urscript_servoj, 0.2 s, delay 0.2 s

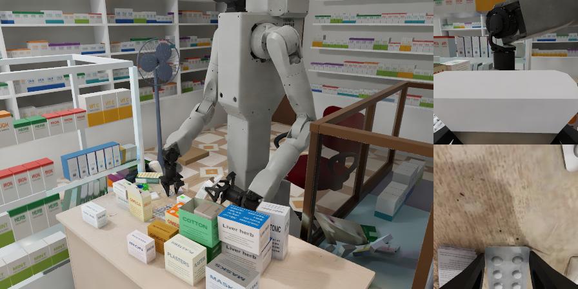R joints -10 -13 41 77 64 -35 74, 443 -38 12, -1 0 -100, 100 0 -1, 43. L joints -20 10 5 -74 25 -38 80, 336 164 110, 44 -88 17, -90 -44 0, 69. Torso joints -144. Base. Head 0 66. Camera 1055 1336 813, -51 -79 -34, -84 54 0
servoj([-0.1728, -0.2279, 0.7107, 1.3400, 1.1210, -0.6065, 1.2909]) # right
rq_move(134) # right
servoj([-0.3543, 0.1662, 0.0921, -1.2869, 0.4428, -0.6579, 1.4007]) # left
rq_move(60) # left
set_torso([-0.144])
set_base([0.000, 0.000, 0.0000])
set_head([0.0006, 1.1548])

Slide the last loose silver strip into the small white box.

servoj([-0.1704, -0.2309, 0.7104, 1.3534, 1.1210, -0.6068, 1.2966]) # right
rq_move(155) # right
rq_move(68) # left
set_base([0.000, 0.000, -0.0001])
set_head([0.0005, 1.1558])
